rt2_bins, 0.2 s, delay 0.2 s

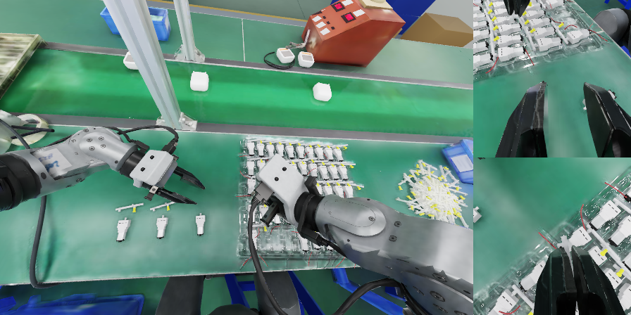R 221 -70 79, 45 46 -77, 72 -69 1, 5. L 219 61 81, -35 -81 -47, -91 41 -1, 28. Camera 153 1 377, 44 -8 -89, -5 -100 7

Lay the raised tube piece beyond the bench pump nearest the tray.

0 127 135 127 128 129 136 255 126 125 125 128 128 126 185
